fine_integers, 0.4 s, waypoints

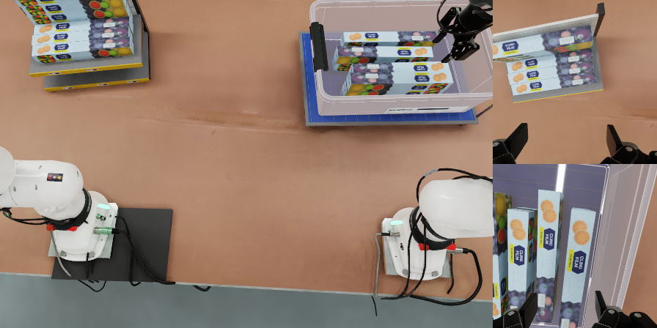R 477 -534 296, -5 18 -98, -98 -22 1, 69. L 532 495 518, 5 3 -100, 0 -100 -3, 89. Camera -196 -1 1142, 33 1 -94, 5 -100 0
47663,-53409,29640,-23583,18943,2310,6872,53181,49521,51787,-31098,70,-744,8940

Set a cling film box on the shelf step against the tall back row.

45909,-48728,19738,-21839,20491,2297,6827,53181,49521,51787,-31097,70,-745,8940
